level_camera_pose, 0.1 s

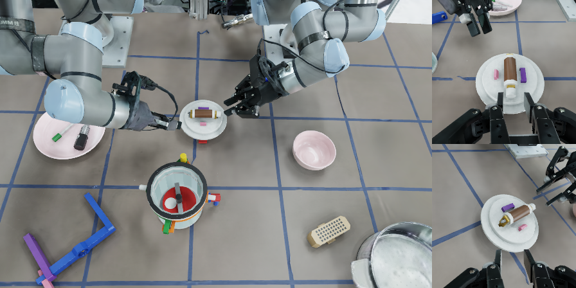R -79 699 466, 60 73 34, 76 -38 -52, 33. L 74 703 528, -74 67 -1, -2 -1 100, 31. Camera 801, 5 86 50, 100 -5 0
R480675367560573534576462448033 L519676382426567499498499600031

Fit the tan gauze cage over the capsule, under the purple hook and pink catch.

R477673363564567537560485422033 L519676382426567499498499600030
